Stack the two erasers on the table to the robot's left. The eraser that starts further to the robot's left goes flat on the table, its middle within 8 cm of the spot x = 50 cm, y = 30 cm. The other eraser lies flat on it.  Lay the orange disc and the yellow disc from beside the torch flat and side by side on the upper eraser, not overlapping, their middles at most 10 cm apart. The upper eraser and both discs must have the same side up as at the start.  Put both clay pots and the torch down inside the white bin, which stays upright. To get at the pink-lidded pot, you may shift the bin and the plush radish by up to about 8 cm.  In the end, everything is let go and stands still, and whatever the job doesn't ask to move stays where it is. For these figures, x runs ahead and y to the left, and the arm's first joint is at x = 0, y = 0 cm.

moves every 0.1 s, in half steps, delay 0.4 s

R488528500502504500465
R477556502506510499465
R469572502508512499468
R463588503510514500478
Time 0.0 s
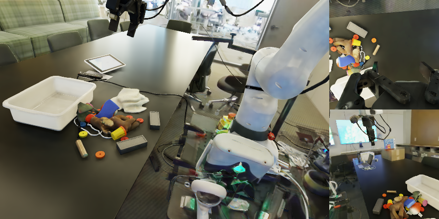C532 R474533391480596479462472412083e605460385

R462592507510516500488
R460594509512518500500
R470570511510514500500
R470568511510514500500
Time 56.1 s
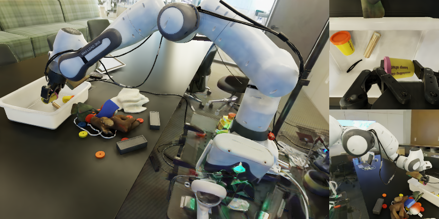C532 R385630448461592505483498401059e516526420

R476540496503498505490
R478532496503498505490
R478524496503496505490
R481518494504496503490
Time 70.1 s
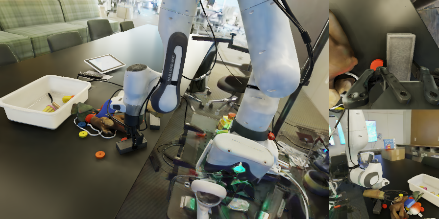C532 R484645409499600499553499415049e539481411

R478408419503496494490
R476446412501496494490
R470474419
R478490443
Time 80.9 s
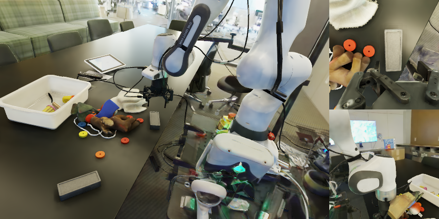C532 R509628459502600500600498504076e566471425

R491508506500494502500
R491506504
R491506504
R491506502
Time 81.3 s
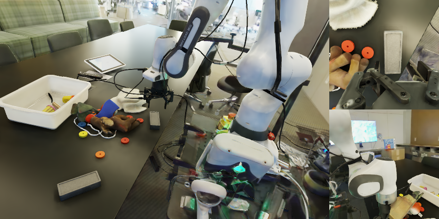C532 R509630459502600500600498506076e566472427

R494506501
R496504499
hold
hold
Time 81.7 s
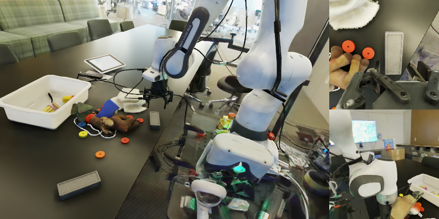C532 R509630460501600500600499507076e565472428

hold
hold
R504526501
R506548501
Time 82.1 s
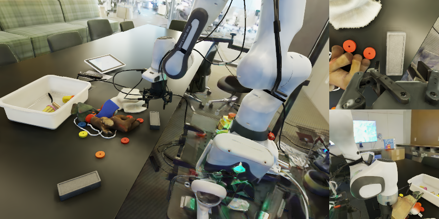C532 R508631460501600500600499508076e564473429

R504554499
R500560498
R494556497
R492550499500506500500
R492538499500506500500
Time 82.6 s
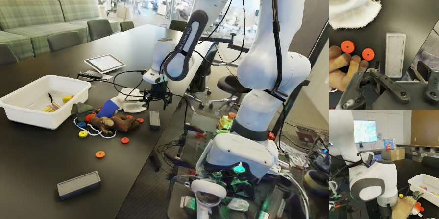C532 R509635460501600500599499510076e563475430

R494524499500506500500
R494512501500506500500
R496504501502506500500
R496500501502506500500
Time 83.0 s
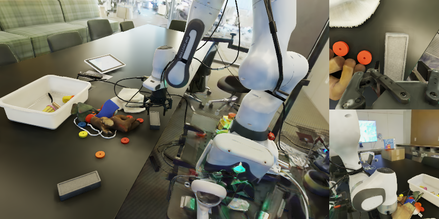C532 R509643460501600499599499510076e558480435

R496498499502506500500
R496498497500506500500
R498506498
R500512498
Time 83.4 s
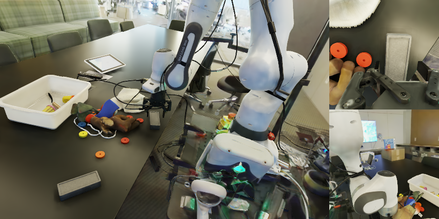C532 R509644460501600500599499510076e557482436

R500518498
R500520500
R498522500
R498522500
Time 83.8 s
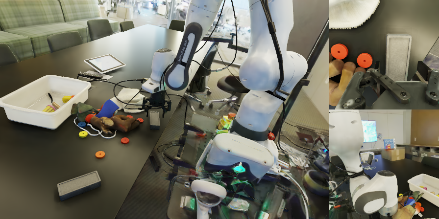C532 R509644460501600500600499508076e556482436

R498520500
R498514500500500500460
R498508502500500500460
R498504502500500500460
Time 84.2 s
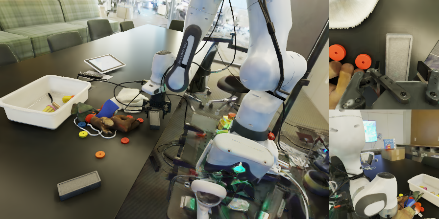C532 R509647460501600500600499508076e555484437

R498502502500502500460
R500500502500502500460
R500502500500500500460
R500502500500500500460
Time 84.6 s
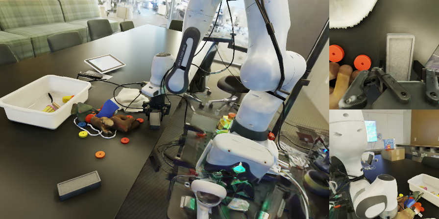C532 R509649460501600500600499508053e554485437

R500502500500500500460
hold
hold
hold
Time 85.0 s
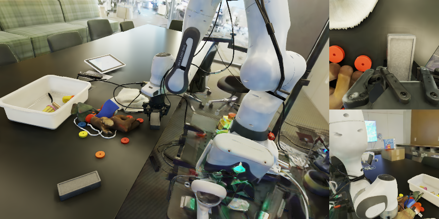C532 R509649460501600500600499508048e554485437

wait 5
R500470500
R500438500
R497392495500506500490
R502352490500512498490
R498344455501518496490
R493354419501524494490
R493394395501522492490
R492430389500524490490
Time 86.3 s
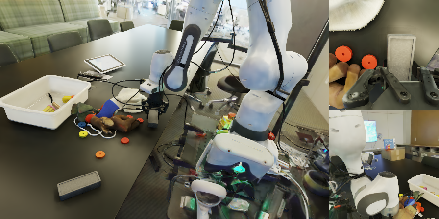C532 R504641460498600499600502503048e558480434

R493458395500524490490
R502474425499518492490
R497480428499520492490
R493484428501522492490
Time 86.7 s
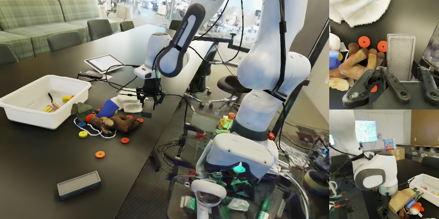C532 R496624448497600499599503490048e563471422

R485484418501524492490
R490484431501518492490
R488484431501518492490
R486484432501520492490
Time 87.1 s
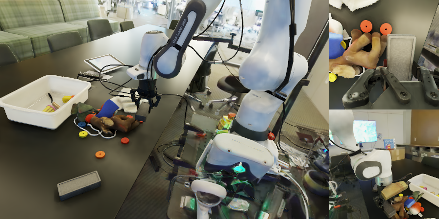C532 R493624438498600499598502481048e561469417

R477484427501522494490
R482484442501516494490
R479486439501518492490
R477488435501520492490
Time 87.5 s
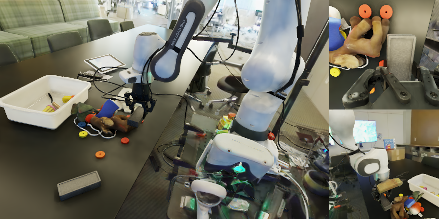C532 R488624427498600499596502472048e559469414

R471490426501522492490
R479492439501516492490
R477496439501516492490
R473498438501520492490
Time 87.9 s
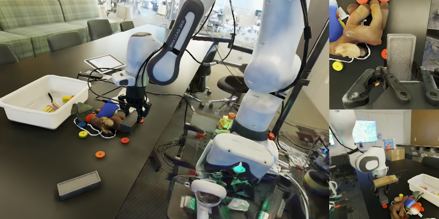C532 R483622417498600499593502462048e556469410

R466498431501522494490
R474498444501516494490
R474498442501516492490
R472498442501518492490
